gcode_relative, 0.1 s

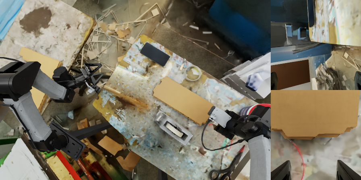R 449 -297 75, 2 24 -97, 100 -4 1, 55. L 372 330 93, 84 -42 -35, -35 8 -93, 94. Camera 361 -26 807, 2 19 -98, 51 -85 -15

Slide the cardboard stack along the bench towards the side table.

T2 G91 G1 X0.0 Y0.0 Z0.0 A0.0 B0.0 C0.0 S93.2
